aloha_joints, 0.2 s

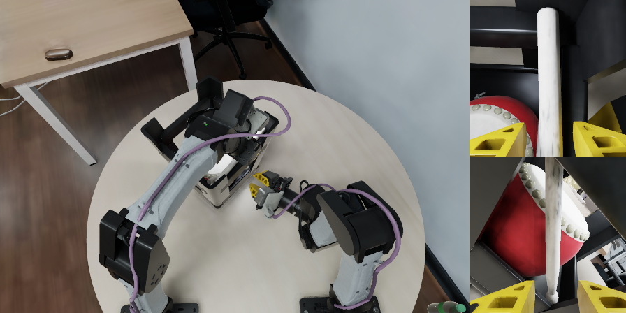R joints 16 111 19 87 -38 -50, 332 -35 108, 60 80 -6, 58 -37 73, 27. L joints -30 104 98 -53 5 8, 385 -11 208, 40 -32 -86, -64 -77 -1, 30. Camera -34 17 889, 50 0 -87, -4 -100 -2
[-0.525, 1.812, 1.706, -0.931, 0.080, 0.146, 0.31, 0.271, 1.936, 0.338, 1.514, -0.658, -0.866, 0.29]

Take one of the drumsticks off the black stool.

[-0.526, 1.808, 1.701, -0.926, 0.082, 0.147, 0.04, 0.271, 1.936, 0.338, 1.514, -0.658, -0.866, 0.28]
